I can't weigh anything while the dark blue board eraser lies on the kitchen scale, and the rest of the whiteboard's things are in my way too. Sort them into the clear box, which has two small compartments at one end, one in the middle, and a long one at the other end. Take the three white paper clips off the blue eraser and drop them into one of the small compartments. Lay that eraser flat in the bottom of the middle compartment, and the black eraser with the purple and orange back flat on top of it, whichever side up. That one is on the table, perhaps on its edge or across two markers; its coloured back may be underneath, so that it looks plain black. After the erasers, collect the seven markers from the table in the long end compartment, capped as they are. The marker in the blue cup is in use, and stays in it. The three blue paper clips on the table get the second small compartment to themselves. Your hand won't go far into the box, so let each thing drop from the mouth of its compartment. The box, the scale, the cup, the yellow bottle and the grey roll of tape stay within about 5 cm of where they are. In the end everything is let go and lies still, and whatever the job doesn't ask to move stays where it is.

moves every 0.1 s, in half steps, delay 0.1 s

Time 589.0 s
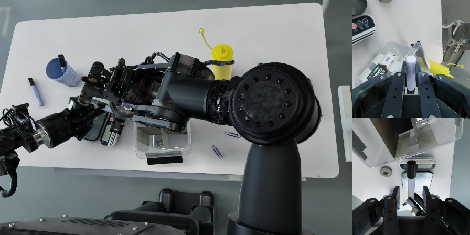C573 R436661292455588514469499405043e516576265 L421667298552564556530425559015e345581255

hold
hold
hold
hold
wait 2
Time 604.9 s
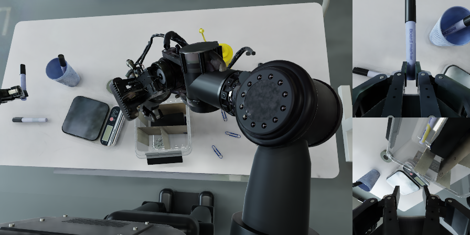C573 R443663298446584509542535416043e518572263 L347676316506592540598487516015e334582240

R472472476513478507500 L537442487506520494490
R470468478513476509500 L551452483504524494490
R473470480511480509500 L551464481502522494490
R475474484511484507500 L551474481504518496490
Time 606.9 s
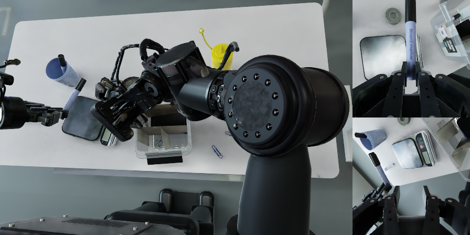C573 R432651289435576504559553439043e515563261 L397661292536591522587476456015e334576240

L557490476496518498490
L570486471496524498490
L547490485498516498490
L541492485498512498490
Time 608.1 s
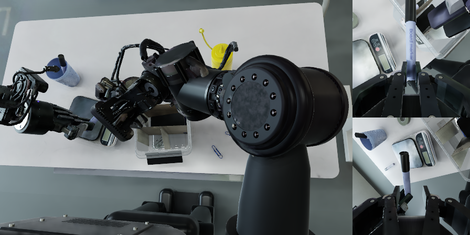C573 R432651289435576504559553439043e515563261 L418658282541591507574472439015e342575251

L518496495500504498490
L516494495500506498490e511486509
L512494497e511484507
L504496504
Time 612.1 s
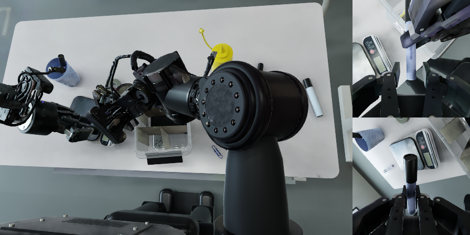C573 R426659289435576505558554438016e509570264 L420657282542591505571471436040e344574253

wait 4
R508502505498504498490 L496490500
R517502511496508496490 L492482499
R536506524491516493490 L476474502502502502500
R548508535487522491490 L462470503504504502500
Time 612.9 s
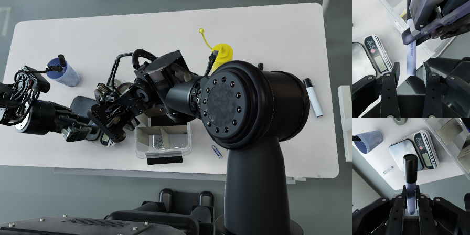C573 R428660291437577505555550433016e510569264 L418655281541591505571471435040e342573251

R553508541487526489490 L445490512508508505488
R553508539487526489490 L433516517511512507488e480494469
R544506531491520491490 L439524512507510508491e486492477
R540506529493518492490 L441526512507510510500
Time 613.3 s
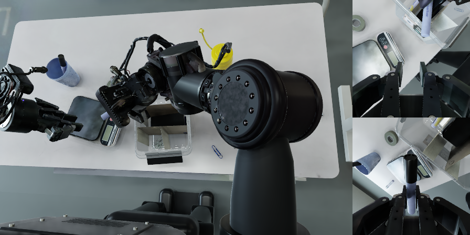C573 R438661298443582508547540421016e512569263 L407655283538592507566478428029e339571245

R540508527491520493490 L439532516509512509500
R544508531491522491490 L435540512509512509500
R532506522494514494490 L454528507504508506500
R527508518494514494490 L454526505504508506500
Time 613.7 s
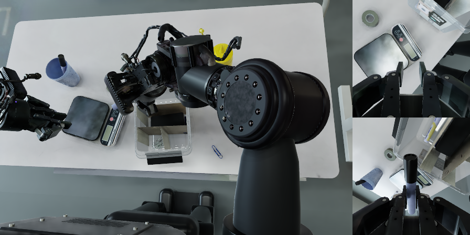C573 R444662302448585510538533414016e514569263 L397661286533594510560487421029e337572243

R533512520491518493490 L443532512507512510500
R538514526493520490490 L433540511507514512500e498494494
R527510518496514494490 L454528507504508506500e500494498
R521518513496514494490 L455524509505510508500
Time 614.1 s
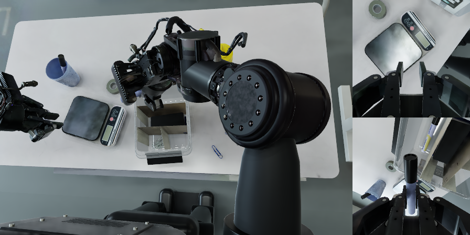C573 R450664306453588511529527408016e514571264 L386668289529595512553494416029e336572242

R523530512494520494490 L443530514507514510500
R523538512493522492490 L435538512507514512500
R517526509496514494490 L454528505505508508500
R513528507496512494490 L454528505503510508500
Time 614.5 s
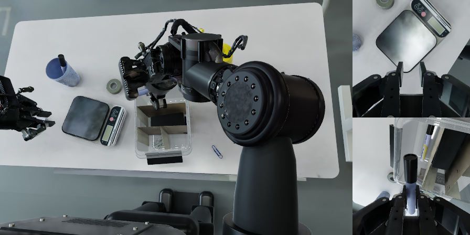C573 R453669308458590513519523404016e513574264 L376673292524596515545502411029e336573242

R515538507494516494490 L443534510505514510500
R514548505493518492490 L433540511507514512500
R510532505496514494490 L456528503503510508500
R506528504498508496490 L456528503501510508500
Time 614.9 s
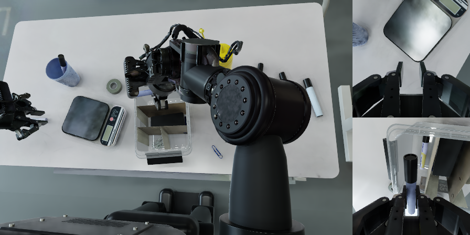C573 R455676310463592514509518402016e511578265 L365679294519597517536509407029e336574243

R508530503500508498490 L447534510505514510500
R508536501498508498490 L432542509505514512500e513504521
R506526500498506498490 L454528505503510508500e513498521
R504516500 L457522513505512510500
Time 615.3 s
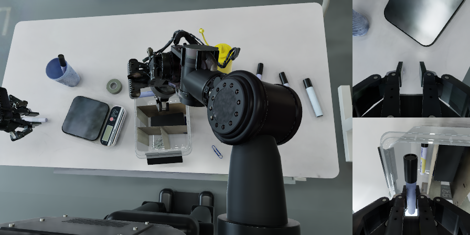C573 R456682310464592515504517402016e511582266 L355685296515597518527513405029e337576245

R504512502 L449530517507516510500
R504514502e508518499 L432542509503516514500
R504510500e510516499 L454530503501510510500e518510525
R502504498 L456528505503510508500e520510529
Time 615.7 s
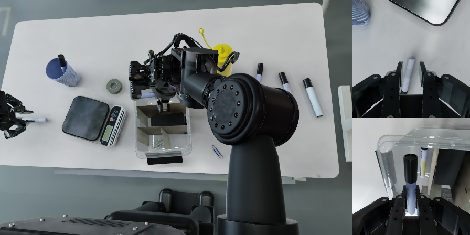C573 R456684310464592515504517402016e511584266 L345691298510597520516518403029e339579249

R504500502 L447530516505516512500
L439536514505516514500
L456530505503510510500
L462526503501508508500e520522523
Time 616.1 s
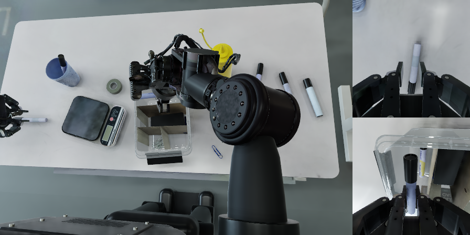C573 R456684310465592515504517402016e511585266 L335697302506597523506523403029e343583253

L466524502500508506500e524524524
L470522506501508508500
L476520504500508506500
L480516501500506504500
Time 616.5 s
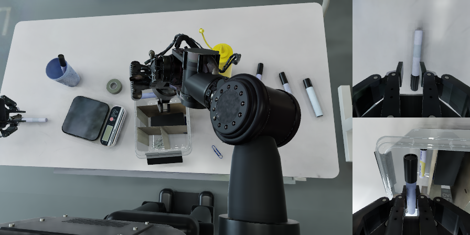C573 R456684310465592515504517402016e511585266 L330701303503597524499524403029e345588256

L482514499
Re508508499 L488510501500504502500e513514511
Re508510499 L490512501e515512513
L490512503500504504500
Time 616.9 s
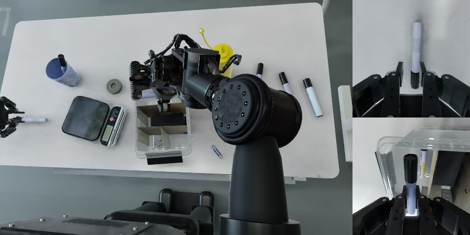C573 R456684310465592515504517402016e512585266 L327703303503597524497524403029e347591257

L490514501
L490512497
L494506498
hold
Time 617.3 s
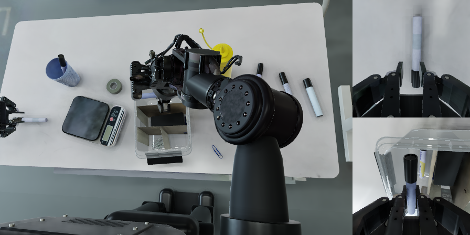C573 R456684310465592515504517402016e512586266 L325704304501597524495524403029e348594258

hold
hold
hold
R500500500500500500515 L500506498
R500500500500500500515 L500512498
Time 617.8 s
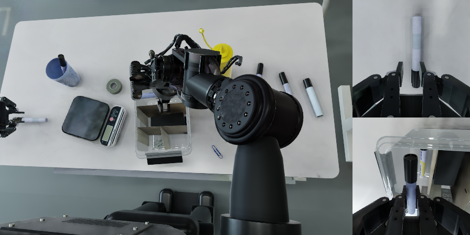C573 R456684310465592515504517402016e512586266 L325705304501597524495524403029e348594258

R500500500500500500513 L500514498
L500514500
L500516500
L502516498
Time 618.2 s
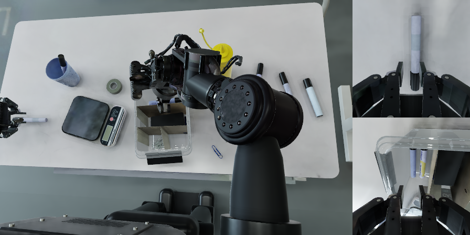C573 R456684310465592515504517402029e512586266 L325707304502597524495524403029e349597258

L502516496
L500516498
L500516500
L500512498
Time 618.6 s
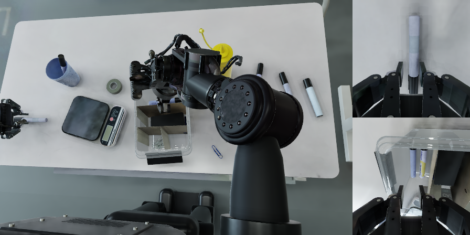C573 R456684310465592515504517402029e513586266 L325710304501597524495524403029e350601257

R500498500 L502512498
R502494498 L500514500
R502490498 L500514498
R500486502 L500508498
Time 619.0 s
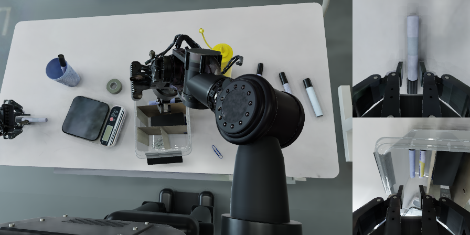C573 R457683310465592514504517402029e513585266 L325712304501597525496525403029e350603257

R500500500 L500500500
R500500500 L500500500
hold
hold
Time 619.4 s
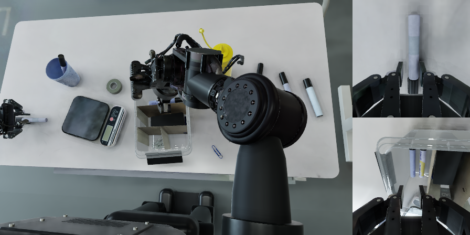C573 R457683310465592515504517402029e513584266 L325712304502597524496524403028e350604257

R500494500 L500500498502500500472
R500488500 L500500498502500500472
R500490500 L498500498500500500483
R500494500 L496500498498500500486
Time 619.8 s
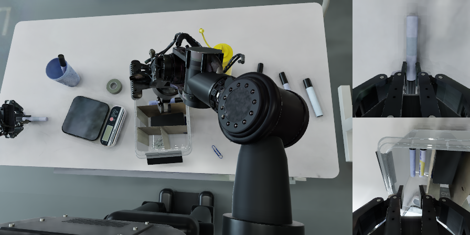C573 R457681310465592515504517402029e514584265 L325712304502597525496525403015e350604257

L498500500500500500486
L502500502500500500486
hold
hold
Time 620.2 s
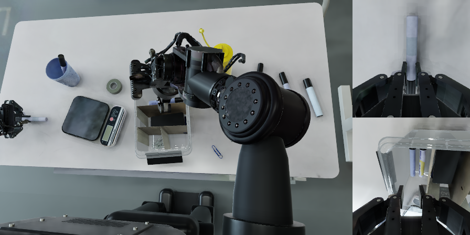C573 R457681310465592515504517402029e514583265 L325712304502597524496524403015e350604257

hold
hold
hold
R492494497502496500513 L502492500
R483488489504490500513 L502482500
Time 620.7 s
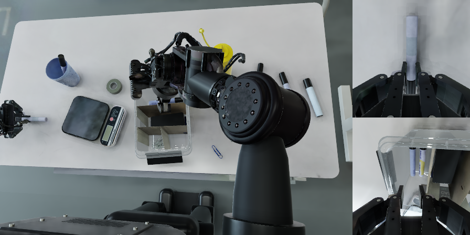C573 R457681309465592515505518402033e514582265 L326712304502597524495524403015e350602257

R466474476510480501509 L508466497503498492490
R452462467514472503500 L516456495507496483490
R447456463516470503500 L525458488508494477490
R449458463518472503500 L529464486508492473490
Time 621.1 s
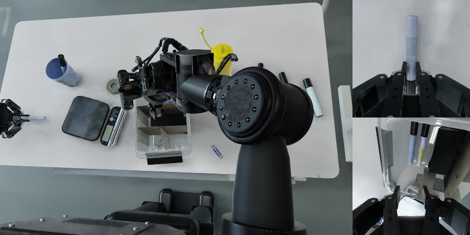C573 R449674304461591517521526406041e513577265 L330705303512595528500528404015e347596256

R462470472512478501500 L521476489505494478490
R462470472512478501500 L524474492506494478490
R454464467516474501500 L533472486506492472490
R458470469512478501500e498488498 L527478488505494478490
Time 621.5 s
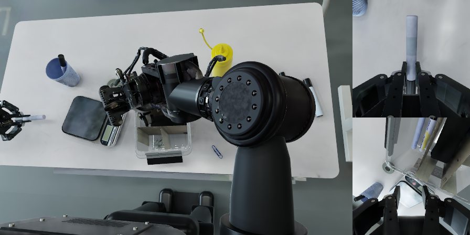C573 R440668298457588519535536414041e512572264 L337699301528590532509531405015e342592252

R460470471512478501500e498490498 L533476484501494478490e474488470
R458468465514476501500 L551468481500492472490e469482464
R462470471514480501500 L539472481499492478490
R466474476512482501500 L541472481497492480490
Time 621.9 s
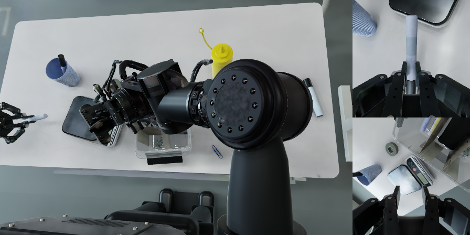C573 R432661292453586521547544424041e510568263 L346695298541585534518529406015e338589248

R466476476512482499500 L555466484495492478490
R462472472512480501500 L561462486495492478490
R477484482508488499500e494496498 L536476494497496488490e484488475
R487492489504494500500 L536478492493496492490e484486475
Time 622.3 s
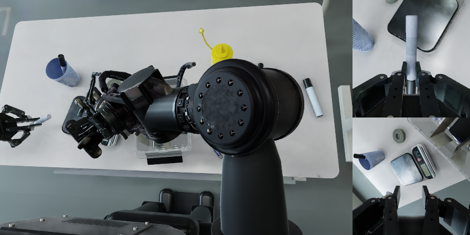C573 R426656289451584523555550433041e507566263 L357689295551580533524523406015e336585244

R489496489504494500500 L547476483487494491490
R487494487504492500500 L565466482487494489490
R489494491502494500500 L542474495495496492490
R496498496 L542476493492496497490
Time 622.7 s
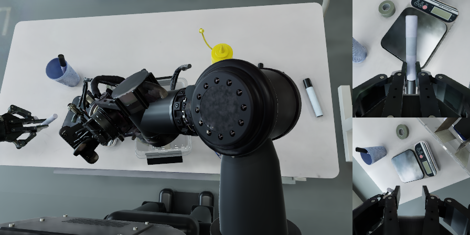C573 R425655287450584523557552436041e507565263 L366684292554579528529514405015e334581241

L553476488486494499490
L569466485484496497490
L543478491490498497490
L544478493490498499490
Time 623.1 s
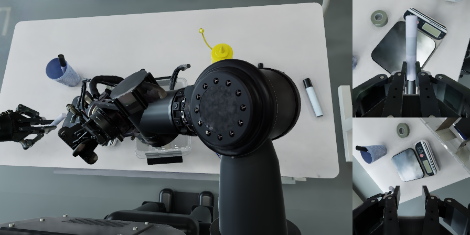C573 R425655287450584522557551436041e507565262 L377680289554581522531504405015e335577241

L555478488482496503490
L571468487480498501490
L548478493490500501490
L548480493488500503490
